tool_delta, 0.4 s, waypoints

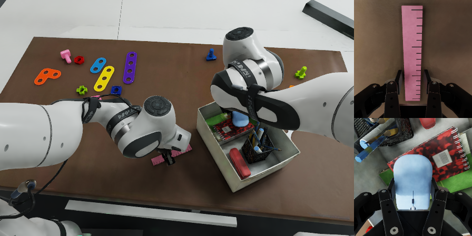R 214 731 441, 20 97 -12, -98 21 6, 56. L -60 837 328, 0 100 0, 40 0 -92, 40. Camera 847, -2 86 51, 100 2 0

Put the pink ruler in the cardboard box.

R496499525504498499460 L501499499500500500460
